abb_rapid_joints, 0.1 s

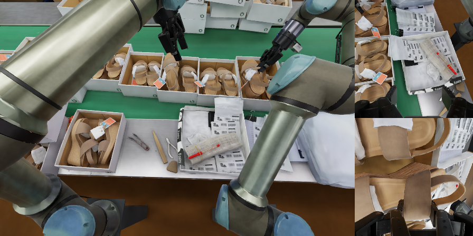R joints 66 -37 36 -48 -75 -106, 665 -380 181, -49 50 -72, -81 4 58, 40. L joints 59 -74 69 -85 -117 -109, 525 4 389, -23 -38 -89, -96 24 15, 71. Camera 75 0 770, 47 3 -88, 3 -100 -1
T_ROB_R: MoveAbsJ [66.4,-36.6,35.5,-47.9,-74.9,-106.5], vmax, fine, tool0;
T_ROB_R: g_MoveTo 40.3;
T_ROB_L: MoveAbsJ [58.7,-74.2,68.8,-85.4,-116.5,-108.6], vmax, fine, tool0;
T_ROB_L: g_MoveTo 70.6;

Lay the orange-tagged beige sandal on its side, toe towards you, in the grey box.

T_ROB_R: MoveAbsJ [65.9,-42.5,35.4,-46.7,-73.6,-108.4], vmax, fine, tool0;
T_ROB_R: g_MoveTo 0.0;
T_ROB_L: MoveAbsJ [57.6,-69.7,65.8,-89.1,-121.2,-118.6], vmax, fine, tool0;
T_ROB_L: g_MoveTo 70.2;
